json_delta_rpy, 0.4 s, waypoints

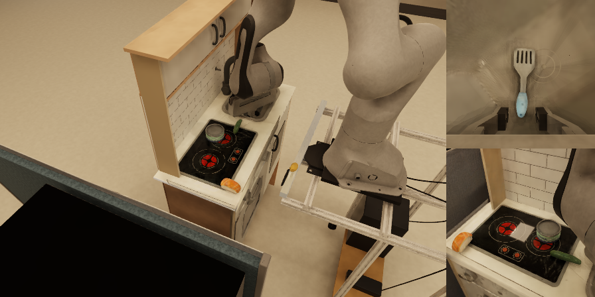R 366 -222 44, -8 7 -99, -56 -83 -1, 36. Camera 96 663 825, 28 -63 -73, -91 -41 0

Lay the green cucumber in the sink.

{"arm": {"position": {"x": -0.1, "y": 0.6, "z": 16.1}, "grip": 0.45}}
